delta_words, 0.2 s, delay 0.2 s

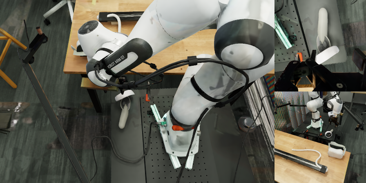R -90 855 436, 17 97 -15, -96 19 18, 70. Camera 1027, 1 89 45, 100 -1 0

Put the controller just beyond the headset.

R right 12 down 36 near 48 tipaway 7 cw 3 tipright 2 open 1
